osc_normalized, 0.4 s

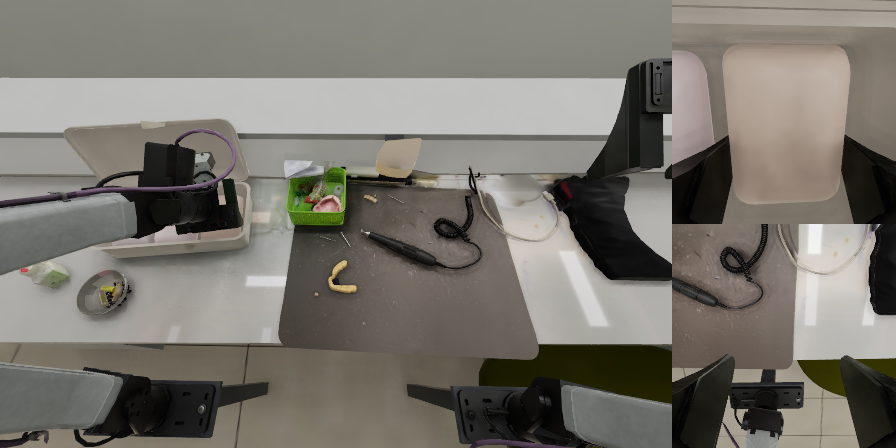R 276 -359 311, 48 -1 -88, 0 -100 1, 87. L 355 267 29, 56 -1 -83, 10 -99 7, 81. Camera 55 -5 558, 49 2 -87, 2 -100 -1

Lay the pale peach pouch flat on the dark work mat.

[0.000, 0.000, 0.000, 0.000, 0.000, 0.000, -1.00, -0.022, -0.003, 0.283, 0.006, 0.010, 0.004, -0.16]
